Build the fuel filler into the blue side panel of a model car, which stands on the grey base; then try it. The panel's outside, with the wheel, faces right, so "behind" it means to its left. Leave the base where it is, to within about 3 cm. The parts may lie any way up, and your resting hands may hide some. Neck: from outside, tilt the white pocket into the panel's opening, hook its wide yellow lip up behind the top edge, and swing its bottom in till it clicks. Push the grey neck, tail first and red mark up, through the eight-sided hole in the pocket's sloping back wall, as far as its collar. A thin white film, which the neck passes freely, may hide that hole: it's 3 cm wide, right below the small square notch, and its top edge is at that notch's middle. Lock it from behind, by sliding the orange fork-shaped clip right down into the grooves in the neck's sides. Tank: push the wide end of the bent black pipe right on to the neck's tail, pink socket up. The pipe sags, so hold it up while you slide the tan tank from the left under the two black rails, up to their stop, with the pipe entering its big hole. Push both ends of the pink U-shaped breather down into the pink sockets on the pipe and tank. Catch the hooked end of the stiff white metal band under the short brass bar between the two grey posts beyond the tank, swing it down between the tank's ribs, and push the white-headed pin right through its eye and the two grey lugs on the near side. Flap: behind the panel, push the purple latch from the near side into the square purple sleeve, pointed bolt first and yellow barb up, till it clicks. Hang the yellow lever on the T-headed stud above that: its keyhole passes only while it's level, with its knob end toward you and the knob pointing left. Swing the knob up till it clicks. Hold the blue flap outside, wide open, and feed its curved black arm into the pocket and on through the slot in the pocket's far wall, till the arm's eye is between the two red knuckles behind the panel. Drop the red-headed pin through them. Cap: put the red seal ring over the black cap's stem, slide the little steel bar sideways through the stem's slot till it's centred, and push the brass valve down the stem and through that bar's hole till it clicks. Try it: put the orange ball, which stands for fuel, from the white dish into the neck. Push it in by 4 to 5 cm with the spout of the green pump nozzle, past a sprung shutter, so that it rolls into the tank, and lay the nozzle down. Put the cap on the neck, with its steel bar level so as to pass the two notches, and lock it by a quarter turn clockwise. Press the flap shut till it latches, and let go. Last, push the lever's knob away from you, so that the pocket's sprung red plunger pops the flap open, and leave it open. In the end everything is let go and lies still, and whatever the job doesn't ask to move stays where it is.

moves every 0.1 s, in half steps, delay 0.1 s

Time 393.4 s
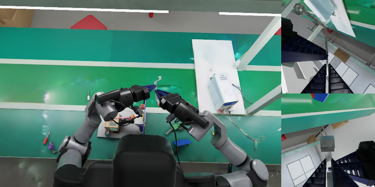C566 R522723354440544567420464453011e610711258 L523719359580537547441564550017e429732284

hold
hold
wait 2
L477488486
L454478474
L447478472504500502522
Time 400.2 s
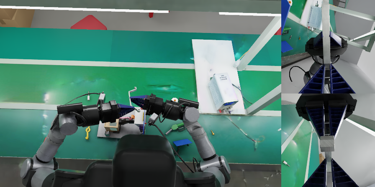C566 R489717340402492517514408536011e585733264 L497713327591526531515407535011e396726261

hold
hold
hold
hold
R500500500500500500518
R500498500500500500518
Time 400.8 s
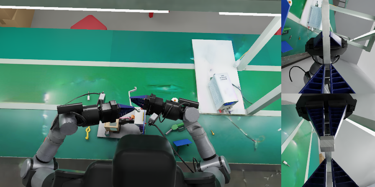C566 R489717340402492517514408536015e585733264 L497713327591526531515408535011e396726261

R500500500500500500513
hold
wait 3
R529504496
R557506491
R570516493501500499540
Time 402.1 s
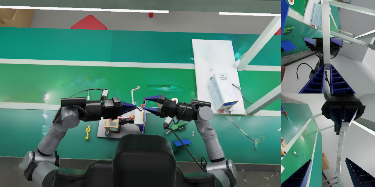C566 R507729338401501510502404528069e591731262 L500714330592533522525409534011e399722272

R538562512514492482500 L522512521502518517490
R538564509512492481500 L522512521501518518490
R521538505506496489500 L514506512501510510490
R506512503 L507518505501514513490
L506536500500522524490
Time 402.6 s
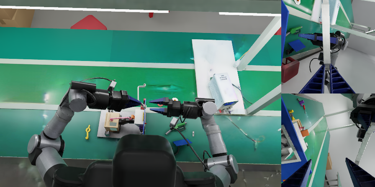C566 R514740340401511506490402520069e591728266 L504718334588546509542414528011e404715286

L500544497500522527490
L492552486500522530490
L484556482500522530490
L479552486501522531490
L472550490500518533490
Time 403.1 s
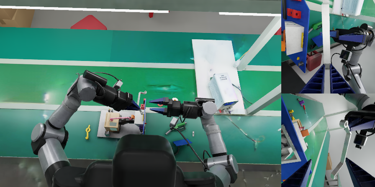C566 R514740340401511506490402520069e591728266 L501731330573568492569429516011e409707295

L466546493501518531490
L455546498503518533490
L447542505501516534490
L440538509501514534490
L437536509503512533490e499456517
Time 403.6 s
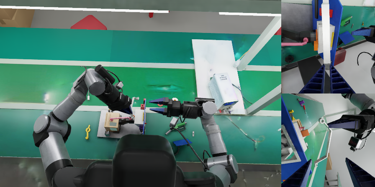C566 R514740340401511506490402520069e591728266 L489743330547587483588453503011e412700301

L460522507502506520490e493460510
L457520501502506520490
L444528495502508526490
L452524495500506521490
L454522488501504518490e483468499
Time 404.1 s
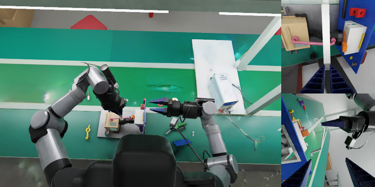C566 R514740339401511506490402520069e591728266 L476749330527595482596472497011e411693302

L443526482502504523490e473462495
L441526480502504523490
L446526474502504520490
L442526472500504521490
L447524472499504520490e481476491
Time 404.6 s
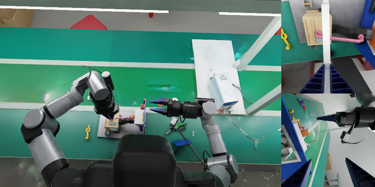C566 R514740339401511506490402520069e591728266 L462755324508598483599491494011e406688301

L465516480501502513490e483470494
L479522492501502507490
L489530494
L492530494
L493524495500500503490
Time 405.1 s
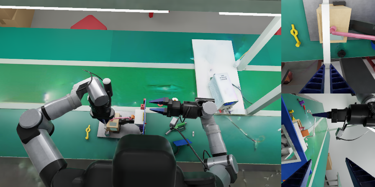C566 R514740339401511506490402520069e591728266 L456761322501598483600498494011e404686300

L496520496e500490503
L499516496e500486503
L494510500
L496510498
L496512498
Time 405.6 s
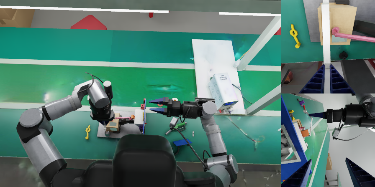C566 R514740339401511506490402520069e591728266 L455765321500598483600499494011e404686300

L494512497
L496512498500502503490
L497508500
L499504499
hold
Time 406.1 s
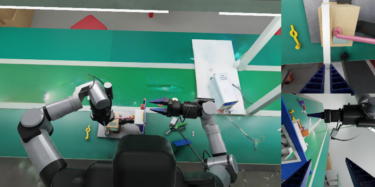C566 R514740339401511506490402520069e591728266 L455767321499598483600500493011e404687300

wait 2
L499504499
L499508496
L500508492
L500510494
L500510500
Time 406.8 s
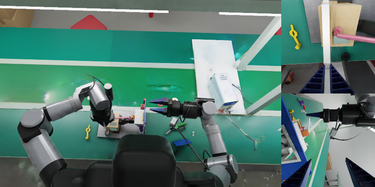C566 R514740339401511506490402520069e591728266 L455768320499599483600500493011e404687300

L501510501
L501510501
L500510503
L500510503
L503510503
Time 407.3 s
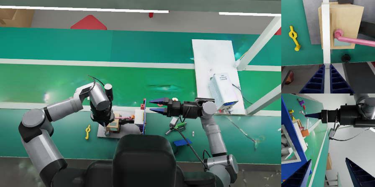C566 R514740339401511506490402520069e591728266 L454770321499599483600500493011e404688300

L503512503
L501510504
L500508506
L501508507
L503508506
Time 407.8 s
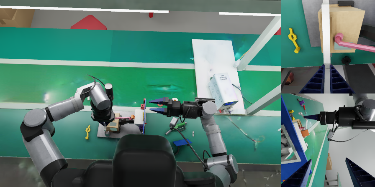C566 R514740339401511506490402520069e591728266 L455772322499598483600500493011e405689300

L503502506501500499490
L501498507504500499490
L500498506
L501502499507500499490
L502506496510500499490
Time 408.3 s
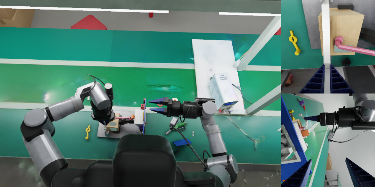C566 R514740339401511506490402520069e591728266 L455772324499599487600500493012e404689299

L500508492509500498490
L500508492509500498490
L500508492507500499490
L502508493507500499490
L500508494508500500490
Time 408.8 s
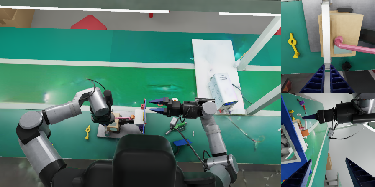C566 R514740339401511506490402520069e591728266 L455774323500600495600499493012e401689297

L499508493507502499490
L500508494507502499490
L500510494507500499490
L502510493507500499490
L502508493507500499490
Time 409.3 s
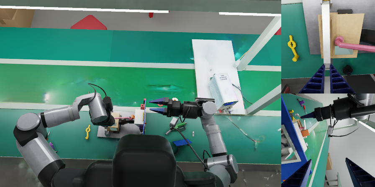C566 R514740339401511506490402520069e591728266 L454776322500600502600500493012e399689295

L502508493507500499490
L500510494507500499490
L500510494507500499490
L500510494507500499490
L502510493507500499490
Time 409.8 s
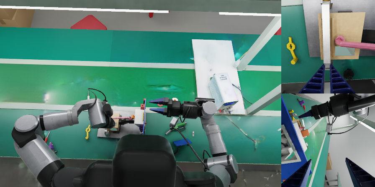C566 R514740339401511506490402520069e591728266 L454778321501600509600500493012e397690293

L502510493507500499490
L500510494507502499490
L500508494507500499490
L502508493507500499490
L500510494507500499490
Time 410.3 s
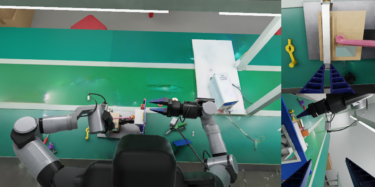C566 R514740339401511506490402520069e591728266 L454780320501599517600500493012e395691292

L500510494507500499490
L500510494506500500490
L500510494506500500490
L500510494507500499490
L499512493507500499490
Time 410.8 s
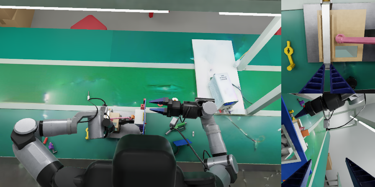C566 R514740339401511506490402520069e591728266 L455783320502597524600500493012e394693290

L500508494
L500504494
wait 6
L499502496
L499502496
L499500496500500500514
L499500496500500500511
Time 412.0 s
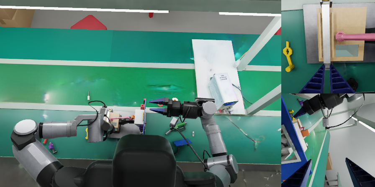C566 R514740339401511506490402520069e591728266 L455784319502597526600499493014e394694289

L500500500500500500508
L501498504
L500498503
hold
L500474497
L499452490
L492454515504500499521
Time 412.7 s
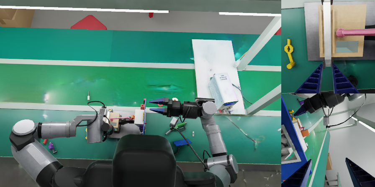C566 R514740339401511506490402520069e591728266 L454779317502597525600500494021e393692289

L483468540507498499521
L476484560508496500512
L474494567510496502500
L473498568511496500500
L473498568511496500500e496508493
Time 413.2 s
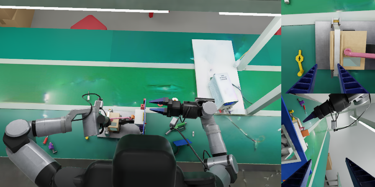C566 R514740339401511506490402520069e591728266 L449775332501594533600500496042e391688288

L472498567508494500500e497512494
L473500563508494500500
L472502564510496499500
L469506564510496499500
L468506559510494502500
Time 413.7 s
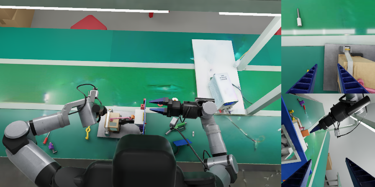C566 R514740339401511506490402520069e591728266 L441775349500591541600500500042e391689287

L465516551511494500500
L461526549513494499500
L460528536510494502500
L461534525511494500500e494530481
L457542521514494501500e491534476
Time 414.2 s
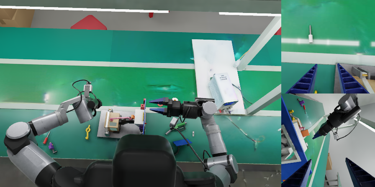C566 R514740339401511506490402520069e591728266 L432780361497585552600501505042e390692286

L453546514511494500500
L474528507506496500500
L479524503504496499500
L480524508507498499500
L474526505506496500500
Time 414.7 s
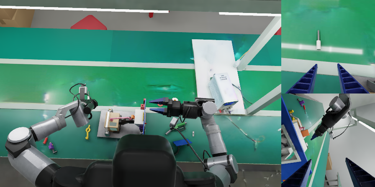C566 R514740339401511506490402520069e591728266 L424787365495581559600500509042e389698282

L483522502504498502500
L486518502503498500500
L489514502503498500500
L490512501
L494510500501500499500
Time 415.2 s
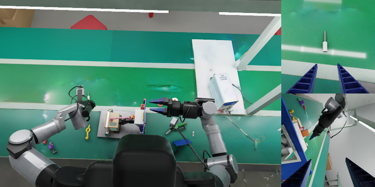C566 R514740339401511506490402520069e591728266 L420791365493579561599501510042e389700280

L493508501
L491508502503498500500
L491508502
L496510498
L497504500
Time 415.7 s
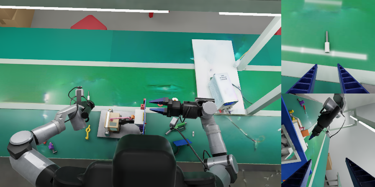C566 R514740339401511506490402520069e591728266 L418793366493578563599500511042e389702280

hold
hold
hold
L499520514501500499487
L499538528501500499487
L495528518499500501492
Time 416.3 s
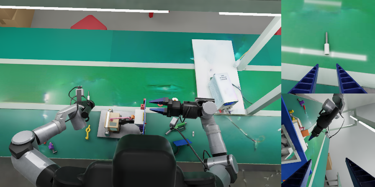C566 R514740339401511506490402520069e591728266 L419797369494577563599499511031e391704280

L493520520
L496524522
L496526520
L495520518
L498514515
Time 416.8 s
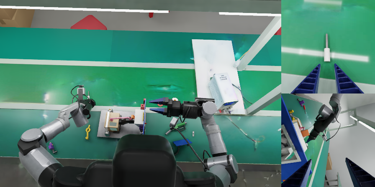C566 R514740339401511506490402520069e591728266 L418803374493578563599500511030e396708284

L497512511
L498508507
L498506507
L501506507
L500506508
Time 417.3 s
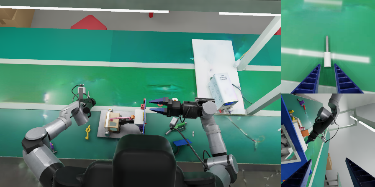C566 R514740339401511506490402520069e591728266 L417805376493578563599500511030e398710285

L500508506
L500506506
L500506506
L501502504501500501471
L501500501501500501471
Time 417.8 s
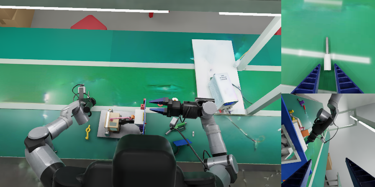C566 R514740339401511506490402520069e591728266 L417806377493577563599500511016e400711286

L501500499500500500485
L501500499499500499488
L500500500499500499488
L499500499500500500488
hold
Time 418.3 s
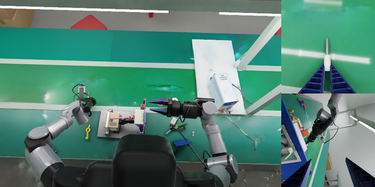C566 R514740339401511506490402520069e591728266 L417806377493577563599500511013e399710286

hold
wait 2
L499474499501502501490
L500446497
L508438488508514506490
L515444478514524509490
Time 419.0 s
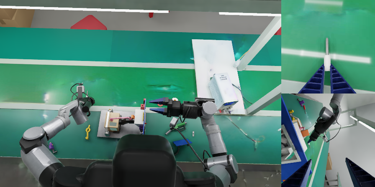C566 R514740339401511506490402520069e591728266 L417797376494575566600503507013e395706283

L514458460514528512490
L514458460516530512490
L516464458516530512490
L514468460515530513490
L514476460515530513490
